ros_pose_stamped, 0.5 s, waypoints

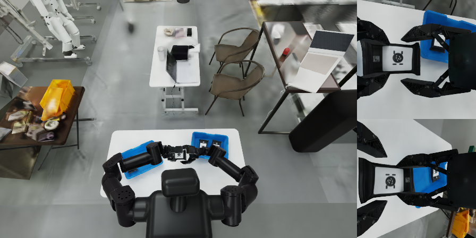R 439 -10 179, 14 74 -65, 98 0 21, 91. L 440 30 188, 20 -34 -92, -98 0 -21, 58. Camera -114 -18 1574, 54 1 -84, -1 -100 -2
right_pose: {position: {x: 0.4389, y: -0.0095, z: 0.1790}, orientation: {x: -0.612, y: -0.672, z: -0.354, w: 0.218}}
right_gripper: {position: 0.0908}
left_pose: {position: {x: 0.4398, y: 0.0302, z: 0.1878}, orientation: {x: 0.681, y: -0.704, z: 0.196, w: 0.049}}
left_gripper: {position: 0.0579}

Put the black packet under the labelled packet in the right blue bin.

right_pose: {position: {x: 0.4413, y: -0.0117, z: 0.1789}, orientation: {x: -0.613, y: -0.672, z: -0.354, w: 0.218}}
right_gripper: {position: 0.0421}
left_pose: {position: {x: 0.4396, y: 0.0321, z: 0.1862}, orientation: {x: 0.682, y: -0.704, z: 0.193, w: 0.048}}
left_gripper: {position: 0.0421}
